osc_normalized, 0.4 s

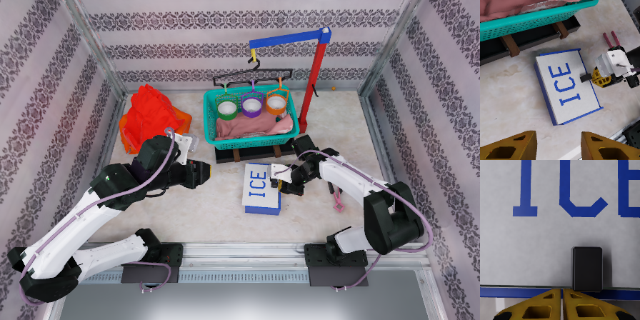R 216 -134 83, 1 48 -88, 100 -8 -3, 0. L 176 107 306, 49 -58 -65, -40 -81 42, 26. Camera -164 -4 945, 50 2 -87, 0 -100 -2

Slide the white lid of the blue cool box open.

[0.003, 0.318, -0.004, -0.007, 0.013, 0.034, 1.00, 0.000, 0.000, 0.000, 0.000, 0.000, 0.000, 0.45]
